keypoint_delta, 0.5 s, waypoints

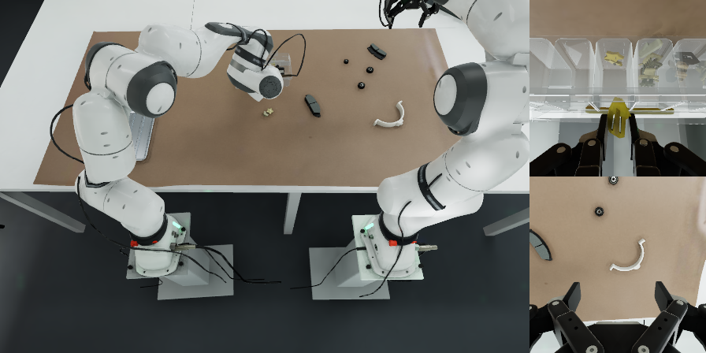R 418 650 819, 6 100 -6, 100 -6 -4, 87. L -12 905 913, -5 58 81, -100 0 -6, 22. Camera 987, -2 90 43, 100 2 0

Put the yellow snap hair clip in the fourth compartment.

R500500500495500500504500500 L506503505521498503477497501
